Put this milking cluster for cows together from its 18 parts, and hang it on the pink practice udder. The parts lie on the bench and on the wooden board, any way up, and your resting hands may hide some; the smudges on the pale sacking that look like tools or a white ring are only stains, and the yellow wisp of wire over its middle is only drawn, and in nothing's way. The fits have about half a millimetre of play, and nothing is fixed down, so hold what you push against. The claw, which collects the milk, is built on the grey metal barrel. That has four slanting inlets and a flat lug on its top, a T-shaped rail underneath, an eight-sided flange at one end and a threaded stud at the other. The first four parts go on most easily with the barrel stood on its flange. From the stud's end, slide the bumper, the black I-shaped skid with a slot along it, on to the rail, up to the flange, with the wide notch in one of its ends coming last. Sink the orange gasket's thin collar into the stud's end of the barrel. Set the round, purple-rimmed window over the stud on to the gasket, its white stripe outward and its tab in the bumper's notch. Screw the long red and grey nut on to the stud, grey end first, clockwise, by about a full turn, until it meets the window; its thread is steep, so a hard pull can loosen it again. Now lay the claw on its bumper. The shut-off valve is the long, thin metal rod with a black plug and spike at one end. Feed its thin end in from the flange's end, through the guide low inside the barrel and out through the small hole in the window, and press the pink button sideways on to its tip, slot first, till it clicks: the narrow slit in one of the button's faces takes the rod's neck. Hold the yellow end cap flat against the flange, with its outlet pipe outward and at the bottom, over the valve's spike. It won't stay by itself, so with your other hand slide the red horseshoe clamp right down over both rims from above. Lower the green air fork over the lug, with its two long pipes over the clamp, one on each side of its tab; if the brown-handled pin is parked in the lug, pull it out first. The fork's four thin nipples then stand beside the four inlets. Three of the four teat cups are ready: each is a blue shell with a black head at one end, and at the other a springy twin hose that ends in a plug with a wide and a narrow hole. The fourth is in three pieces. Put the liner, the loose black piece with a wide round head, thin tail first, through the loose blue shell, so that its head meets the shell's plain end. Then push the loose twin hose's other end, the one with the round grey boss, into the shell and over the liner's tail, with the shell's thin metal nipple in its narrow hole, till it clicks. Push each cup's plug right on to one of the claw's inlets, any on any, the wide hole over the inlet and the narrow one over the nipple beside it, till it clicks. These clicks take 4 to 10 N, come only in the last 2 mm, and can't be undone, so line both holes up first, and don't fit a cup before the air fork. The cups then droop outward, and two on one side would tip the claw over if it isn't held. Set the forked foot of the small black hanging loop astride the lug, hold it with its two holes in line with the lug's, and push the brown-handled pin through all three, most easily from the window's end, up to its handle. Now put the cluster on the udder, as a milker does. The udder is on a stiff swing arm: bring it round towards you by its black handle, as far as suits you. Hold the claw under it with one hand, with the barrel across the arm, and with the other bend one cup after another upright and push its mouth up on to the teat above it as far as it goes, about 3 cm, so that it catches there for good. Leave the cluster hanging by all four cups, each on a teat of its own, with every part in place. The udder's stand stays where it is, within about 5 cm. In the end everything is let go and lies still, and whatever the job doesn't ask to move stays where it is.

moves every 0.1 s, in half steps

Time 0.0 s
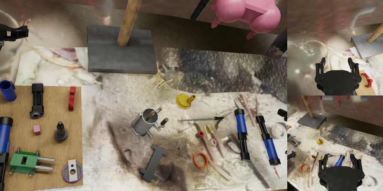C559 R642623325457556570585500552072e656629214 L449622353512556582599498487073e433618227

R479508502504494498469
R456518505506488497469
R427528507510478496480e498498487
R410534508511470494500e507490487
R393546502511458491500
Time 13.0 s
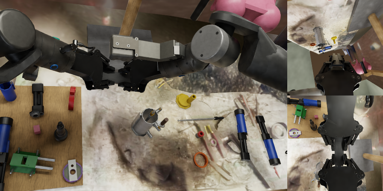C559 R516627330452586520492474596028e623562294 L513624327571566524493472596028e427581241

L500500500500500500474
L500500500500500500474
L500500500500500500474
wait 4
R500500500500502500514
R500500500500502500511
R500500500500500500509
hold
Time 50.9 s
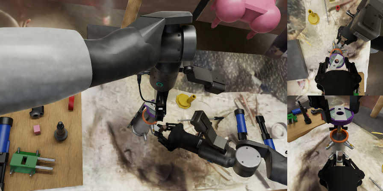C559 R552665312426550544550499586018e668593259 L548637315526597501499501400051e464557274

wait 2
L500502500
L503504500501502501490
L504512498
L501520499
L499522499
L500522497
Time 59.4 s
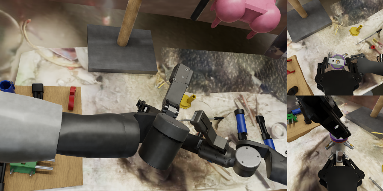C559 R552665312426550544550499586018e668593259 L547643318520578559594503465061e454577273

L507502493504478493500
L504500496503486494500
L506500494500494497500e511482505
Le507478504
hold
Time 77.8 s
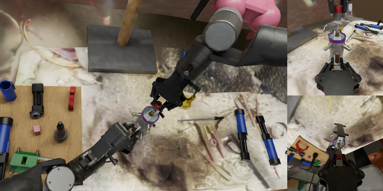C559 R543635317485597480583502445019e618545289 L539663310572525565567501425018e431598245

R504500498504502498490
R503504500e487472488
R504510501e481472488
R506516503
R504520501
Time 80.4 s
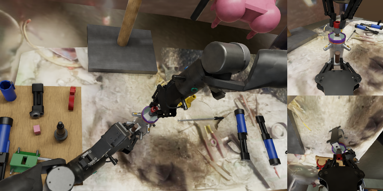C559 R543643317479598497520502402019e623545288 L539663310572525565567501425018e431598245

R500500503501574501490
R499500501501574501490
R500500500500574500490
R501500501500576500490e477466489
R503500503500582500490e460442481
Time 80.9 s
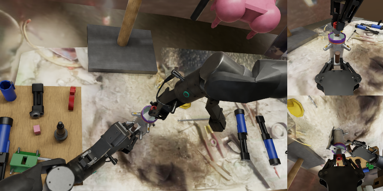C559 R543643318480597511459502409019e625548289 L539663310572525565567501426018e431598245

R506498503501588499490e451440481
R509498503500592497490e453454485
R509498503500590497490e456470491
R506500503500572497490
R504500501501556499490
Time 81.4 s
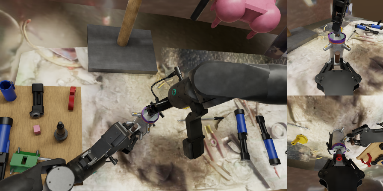C559 R543643318492598520409502459019e615540286 L539663310572525565567501425018e431598245

R502498504501544499490
R502498504501534499490e490508507
R502498504500522500490e499512507
R502498504500514500490
R502498504500508500490
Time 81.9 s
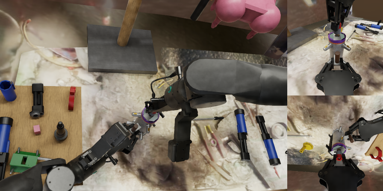C559 R544643318498598522402502480019e612540287 L539663310572525565567501425018e431598245

R502498504
R502498504
R502498504
R502498504
R500498503
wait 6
R500498503500500500514
R500498503500500500510
R501500501500500500508
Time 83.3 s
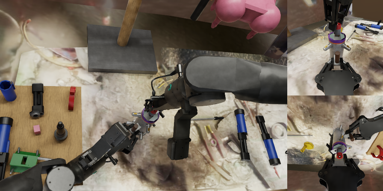C559 R544643319499598522402503482028e612540287 L539663310572525565567501425018e431598245

R500502494
R500502494
R497502494
R498502493
R498502496
R498502496
R498502496
R498502496
R498502496
R498502496
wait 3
R500500497504486504500
R498500496510474510500
R503500494506454506500
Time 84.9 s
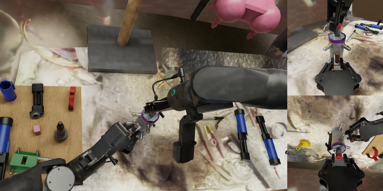C559 R543643318491596525406500467028e617541287 L539663310572525565567501425018e431598245

R503500494501438499500
R501498501501426499500e551534507
R500500500500418500500e561554514
R500502497497418503500
R499500499499418501500
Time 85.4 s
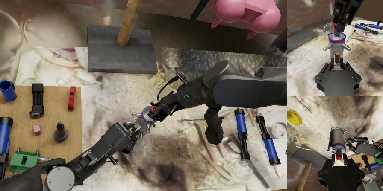C559 R544643317478596514452502412028e628549288 L539663310572525565567501425018e431598245

R497498500497418500500
R497498497497412500500
R503500500499402499500
R511500500501390496500e467454494
R521502498501380490500e453454497
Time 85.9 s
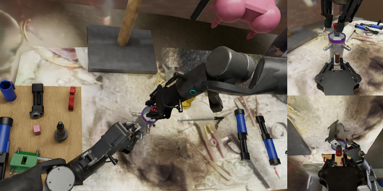C559 R539642317469595497515502401028e629553289 L539663310572525565567501425018e431598245

R532504498503378486500e448466503
R533504504504398487500e451480505
R516502510503426494500
R502500507501450499500
R500502506500462500500e466486501
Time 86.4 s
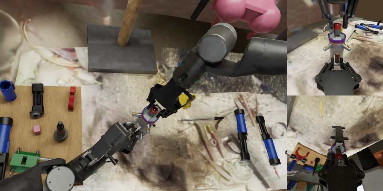C559 R543643316483597480578501438028e619549291 L539663310572525565567501425018e431598245

R500500503500476500500e469478495
R502498507501488499500
R499498504
hold
hold
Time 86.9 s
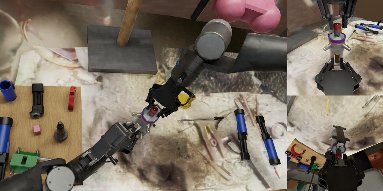C559 R543643317485597479583500445028e615546290 L539663310572525565567501425018e431598245

hold
R499500501500498500472
R499500501501498501472
R500502500500500500481
R500500500500500500481
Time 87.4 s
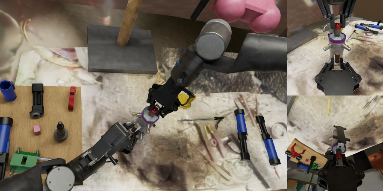C559 R543643317485597479584501445019e616546290 L539663310572525565566501425018e431598245

R500500500500500500481
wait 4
R500500500500514500490
R500502500500528500490
R500502500500544500490
R500502500500556500490
R500500500500566503490
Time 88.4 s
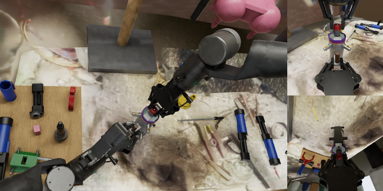C559 R543643317479597485558500418019e620545289 L539663310572525565567501425018e431598245

R500500500500572503490
R500500500500572500490
R500500500500572500490e540530502
R500500500501572501490e541542506
R500500500500572503490
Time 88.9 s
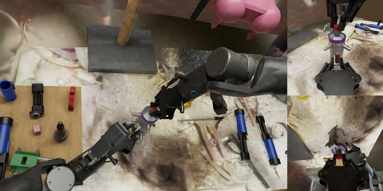C559 R543644318474596503493501400019e628549288 L539663310572525565567501425018e431598245

R501500499500572500490
R500500500500574500490
R501500499500578500490e474462492
R503500500500584500490e463450489
R506502500500588497490e459458494
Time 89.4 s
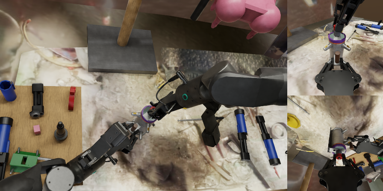C559 R543644318479596518433499426019e626548288 L539663310572525565567501426018e431598245

R506502500500584497490
R504500498501566499490
R503500500501554499490
R503500500500542500490e483508509
R501500499500534500490e489512509
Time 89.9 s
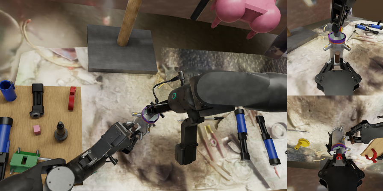C559 R544644318492596526404500471019e619545289 L539663310572525565567501425018e431598245

R500500500500524500490
R500500500500512500490
hold
hold
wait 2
R500500500500502500514
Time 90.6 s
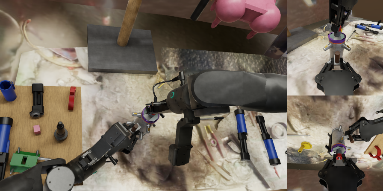C559 R544644318494596527402500479019e618545289 L539663310572525565567501425018e431598245

R500500500500502500510
R500500500499500499508
hold
hold
hold
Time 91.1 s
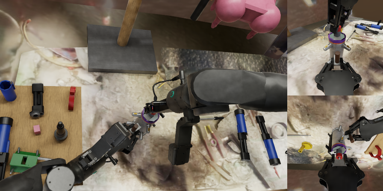C559 R544644318494596526402500479028e618546289 L539663310572525565567501425018e431598245

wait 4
R500502500501486501500
R500504500501472501500
R503504500500452500500
R500502500500438500500
R503500500500428500500e548534502
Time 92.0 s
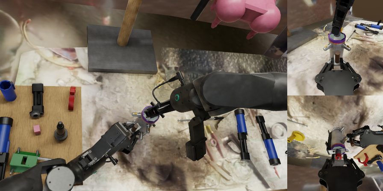C559 R543645318484596522419500441028e623548289 L539663310572525565567501425018e431598245

R503500497500420500500e554552507
R500500497499418501500
R499500499500418500500
R499500499500418500500
R500500497497412500500
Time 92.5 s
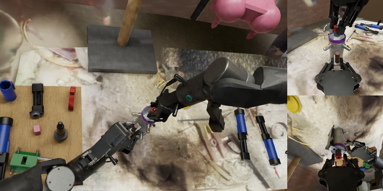C559 R542644317473596508474501403028e632559291 L539663310572525565567501425018e431598245

R506500497497402497500
R516502498501388493500e463434492
R528504497503374489500e452438495
R540508496504372484500e448452500
R544508500504390484500e448466503
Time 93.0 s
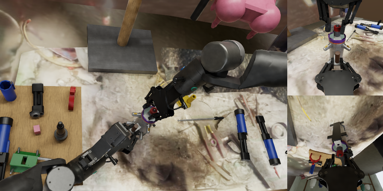C559 R541644316474596486554502416028e625552290 L539663310572525565567501425018e431598245

R530504506504418490500
R511500508504448496500
R503500506501462499500e465482499
R503502500499476499500e466474495
R506500506503486497500
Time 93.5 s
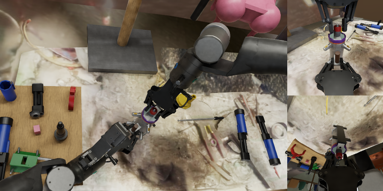C559 R543645316484596479583501444028e616548291 L539663310572525565567501425018e431598245

R506500506501494499500
hold
hold
hold
hold
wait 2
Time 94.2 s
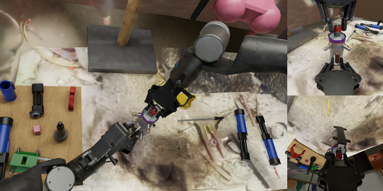C559 R543645317485597479584501446028e616548291 L539663310572525565567501425018e431598245

R500500500500500500472
R500500500500500500472
R500500500500500500481
R500500500500500500481
R500500500500500500481
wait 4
R500500500500514500490
R500502500500528500490
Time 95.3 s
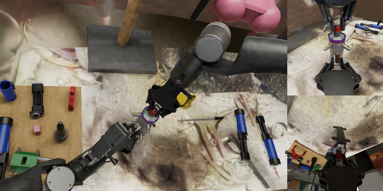C559 R543645317484597479582501442020e616547291 L539663310572525565567501425018e431598245

R500502500500544500490
R500502500500556500490
R500502500501564501490
R501502499501570501490
R501502499500572500490
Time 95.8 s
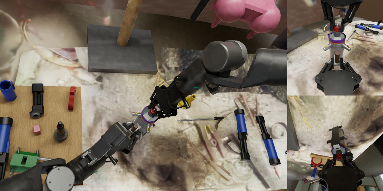C559 R543645317475596492534501406020e624547288 L539663310572525565567501425018e431598245

R501502499500572500490e541530501
R501504499500572500490e541542506
R501504499499572501490
R501502499499572501490
R501502499500572500490
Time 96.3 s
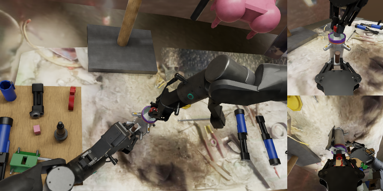C559 R543645318474596508470500405019e630554289 L539663310572525565567501425018e431598245

R504502498500578500490e479466493
R504502498499582499490e466454492
R507502498500576497490e465464497
R507502496500564497490
R504502496500544497490
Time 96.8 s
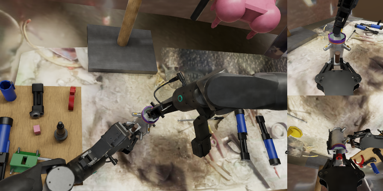C559 R543645318482596522422499438020e625548289 L539663310572525565566501425018e431598245

R503502497499532499490
R503502497499522499490
R503500497499512499490
Re502508504
Re504508504
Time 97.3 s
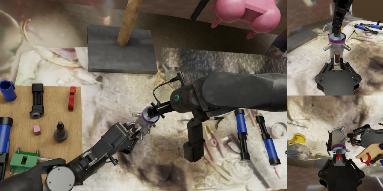C559 R544645318487596524412500453019e622547289 L539663310572525564566501425018e431598245

hold
hold
hold
R500500500500500500514
R500500500500500500512
R500500500500500500510
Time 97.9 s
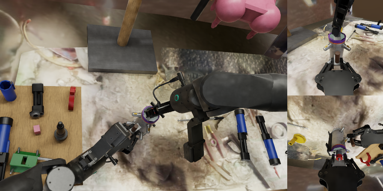C559 R544645318487596524412500453029e623548289 L539663310572525565567501425018e431598245

hold
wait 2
R503486497
R503474494
R515468495497506503500
R528468497493514504500
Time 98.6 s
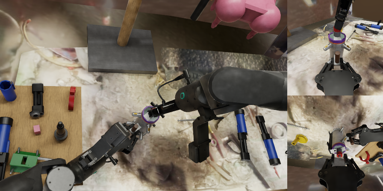C559 R546641317486597522410497456029e627547287 L539663310572525565567501425018e431598245

R557494507482530510500
R577518515473544513500
R590534519469550515500e586556483 L498490496509500505490
R587534519469550515500e584562478 L497480494517502511490
R588534518468552516500 L500468489529506516490
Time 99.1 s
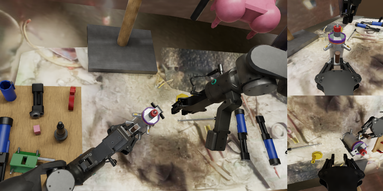C559 R565645320479598504402479496029e645556282 L538662309571524566565512425018e430597244

R587532519469550515500 L501458487537510519490
R590534519469550515500 L500454486541514520490
R590534519469552515500 L498454487546516524490
R591534521469552515500e546548466 L498454487547520526490
R590534522469550515500e539548471 L500456489544522526490
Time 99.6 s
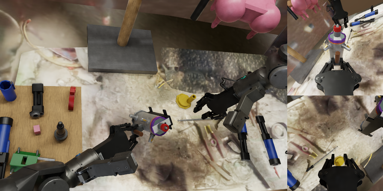C559 R587653324464593490415472545029e658566274 L538652305577515562546554430018e428593241

R588534521469550515500 L497458492543524527490e485480475
R588534521469550515500 L498460493542526526490e487480473
R591536521469552515500 L496460499542526526490
R594536521468552513500 L499462499540528527490
R592536519468550513500 L499466501539530529490
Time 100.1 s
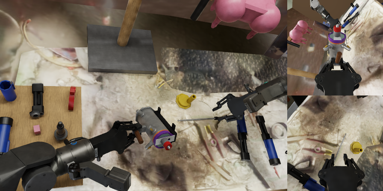C559 R608661329445582485448480583029e663574270 L538645303587517546511585448018e425587236

R592536522469550512500 L500468503539532529490
R585534518473544510500 L499472507536532529490
R574530515478538509500 L499474507535532530490
R555524512482530507500 L503478508535536530490
R544520509485524505500 L506480508532538530490
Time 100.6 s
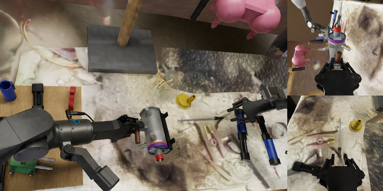C559 R625667332432573490481496598029e662581271 L537641303592532524473594478018e426580239

R527512506489516503500 L505486513530538532490
R517508505494508503500 L505488513529538530490
R504504504 L505492515526540531490e524480545
L505494515526540531490e528482549
L507496518526540531490
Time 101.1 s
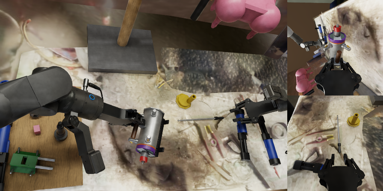C559 R629668333431571491486500599029e661583272 L537641305583555502445582514018e432574250

L507500515525542532490
L507502518523544531490
L507502518523542528490
L507504518523542528490
L507506515523544528490
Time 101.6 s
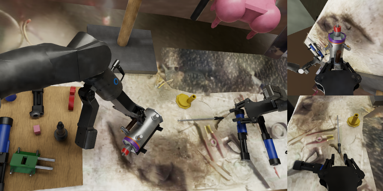C559 R628668333431571490486500599029e661583272 L536645309561578488438557553018e443568263

L510506515525544526490
L509506514523544525490e563456538
L507508513525544524490e566442533
L502512516527544526490
L500514514530544523490
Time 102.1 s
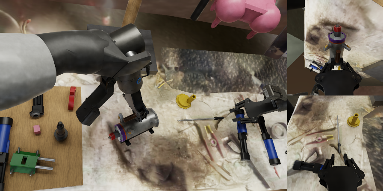C559 R628668333431571491486500599029e661583272 L537648313536593489456528585018e457559271

L503514511532546519490
L502514507527540515490e535460503
L502516504523534511490e528464499
L497516506521528507490
L499516504517522502490
